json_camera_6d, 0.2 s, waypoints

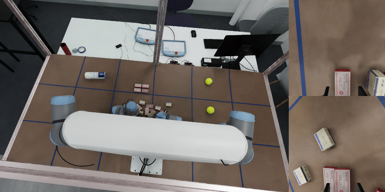R 166 193 1572, 14 12 98, -54 84 -3, 54. L -58 211 1566, 13 44 89, 11 -90 43, 56. Camera 1573, 1 -43 -90
{"right": {"position": [0.166, 0.193, 1.572], "rotation": [0.830, 0.526, -0.184, -0.539, 0.842, -0.028], "gripper": 0.054}, "left": {"position": [-0.058, 0.211, 1.566], "rotation": [-0.985, -0.043, 0.164, 0.111, -0.895, 0.431], "gripper": 0.056}}

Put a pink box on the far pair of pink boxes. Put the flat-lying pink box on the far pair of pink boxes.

{"right": {"position": [0.169, 0.191, 1.580], "rotation": [0.830, 0.526, -0.184, -0.539, 0.842, -0.028], "gripper": 0.054}, "left": {"position": [-0.057, 0.216, 1.575], "rotation": [-0.985, -0.041, 0.167, 0.111, -0.895, 0.431], "gripper": 0.057}}
